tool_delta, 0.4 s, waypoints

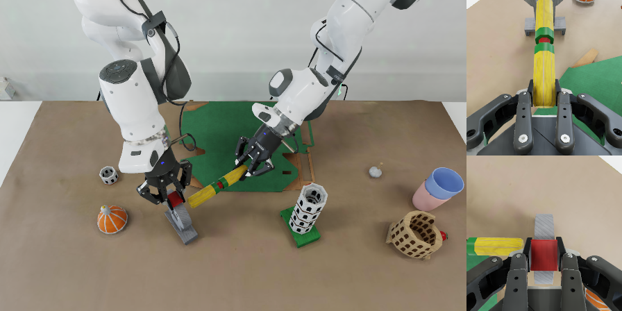R -127 689 353, 21 94 -27, -79 0 -61, 31. L 35 770 485, -57 70 -42, -60 -1 80, 31. Camera 878, 2 81 58, 100 -2 0

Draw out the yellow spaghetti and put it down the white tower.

R485499511501501501469 L500501500501499500469
